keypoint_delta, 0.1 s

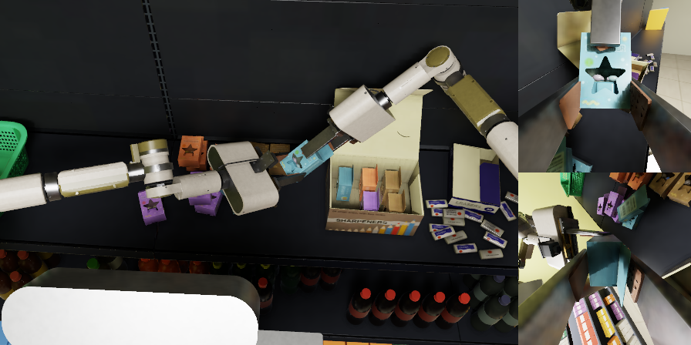R 112 844 622, -75 60 -28, 51 79 34, 38. L 69 870 604, 81 38 44, 44 10 -89, 45. Camera 1083, 0 83 56, 100 0 0

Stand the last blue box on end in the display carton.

R498501499503504502497495498 L503498500497500506500500497
